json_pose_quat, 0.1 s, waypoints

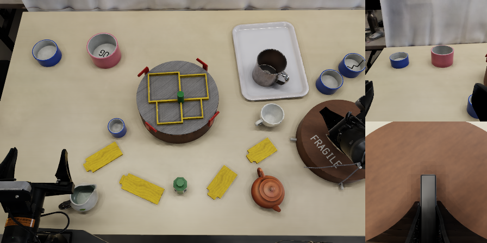R 295 -414 69, 30 -41 -86, -81 -59 0, 14. L 185 304 195, 98 6 -17, 4 -99 -10, 100. Camera 8 -16 849, 37 3 -93, 3 -100 -1
{"right": {"position": [0.295, -0.414, 0.069], "rotation": [0.120, 0.860, -0.436, 0.234], "gripper": 0.014}, "left": {"position": [0.185, 0.304, 0.195], "rotation": [0.051, -0.764, 0.015, -0.644], "gripper": 0.100}}

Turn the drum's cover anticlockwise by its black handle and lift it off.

{"right": {"position": [0.293, -0.413, 0.067], "rotation": [0.121, 0.863, -0.433, 0.229], "gripper": 0.000}}
